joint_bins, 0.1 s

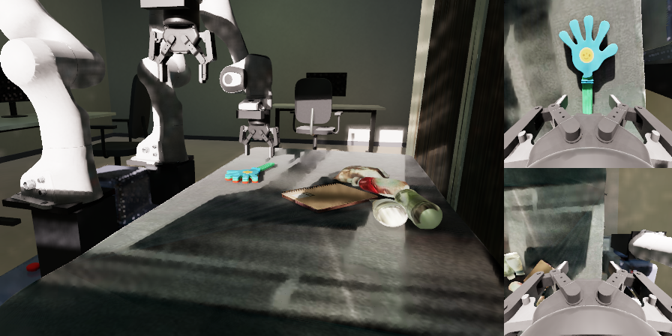R joints 0 -40 0 -153 0 112 44, 329 -251 308, -2 0 -100, -100 -1 2, 85. L joints -4 2 -4 -159 0 162 48, 381 194 63, 1 0 -100, -98 21 -1, 85. Camera 691 -949 295, -28 93 -23, 96 28 0

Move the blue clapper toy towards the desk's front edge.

128 128 128 128 128 128 128 255 128 128 128 128 128 128 128 255
